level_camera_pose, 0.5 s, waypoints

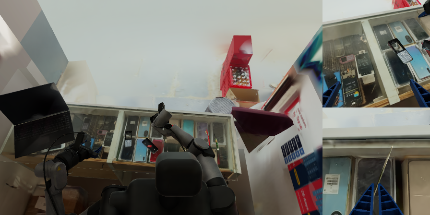R -17 1194 711, -6 85 53, 100 9 -3, 6. L -387 1030 457, 33 61 73, 93 -5 -38, 101. Camera 1207, 0 82 57, 100 0 0
R496798428494585553600509497006 L403757364533561573593495462101

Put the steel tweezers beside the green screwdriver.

R496795428494585553600509497000
